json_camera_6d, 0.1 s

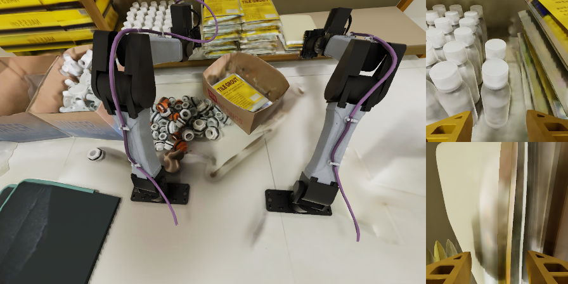R 413 -444 696, 2 -56 83, 3 83 56, 40. L -97 -448 636, -2 -71 71, 100 -5 -2, 39. Camera 482, -5 -45 -89
{"right": {"position": [0.413, -0.444, 0.696], "rotation": [0.999, -0.015, -0.037, 0.033, 0.831, 0.555], "gripper": 0.040}, "left": {"position": [-0.097, -0.448, 0.636], "rotation": [-0.051, -0.705, -0.707, 0.999, -0.048, -0.024], "gripper": 0.039}}

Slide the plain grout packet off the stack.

{"right": {"position": [0.412, -0.451, 0.705], "rotation": [0.999, -0.003, -0.034, 0.022, 0.832, 0.554], "gripper": 0.035}, "left": {"position": [-0.099, -0.451, 0.635], "rotation": [-0.050, -0.694, -0.719, 0.998, -0.052, -0.020], "gripper": 0.039}}
